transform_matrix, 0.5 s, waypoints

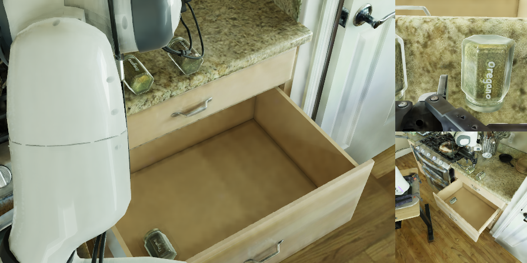R 699 12 108, 1 1 -100, -51 86 0, 80. Camera -213 -115 852, 67 -1 -74, -1 -100 0
matrix: -0.861 -0.509 0.005 0.699 -0.509 0.861 0.006 0.012 -0.008 0.003 -1.000 0.108; gripper: 0.080

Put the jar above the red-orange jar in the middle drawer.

matrix: -0.872 -0.490 -0.002 0.714 -0.490 0.872 0.000 0.029 0.002 0.001 -1.000 0.108
